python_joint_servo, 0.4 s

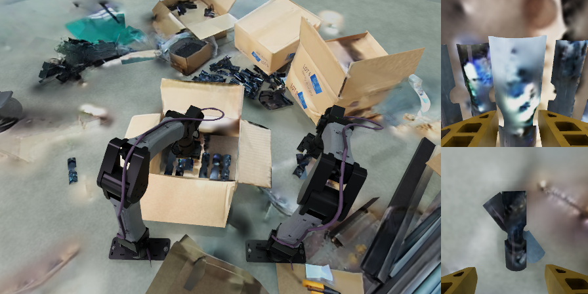R joints -24 102 77 -56 0 11, 331 -379 107, 16 -7 -98, -58 -82 -3, 54. L joints -23 110 80 -58 0 -20, 334 84 65, 5 -2 -100, -6 -100 2, 31. Camera -90 -34 869, 51 0 -86, 2 -100 1
right.servo_j([-0.419, 1.773, 1.350, -0.971, -0.001, 0.193])
right.gripper.move(0.054)
left.servo_j([-0.410, 1.914, 1.403, -1.006, 0.003, -0.348])
left.gripper.move(0.031)

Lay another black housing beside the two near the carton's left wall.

left.servo_j([-0.418, 1.993, 1.327, -0.912, 0.001, -0.360])
left.gripper.move(0.020)
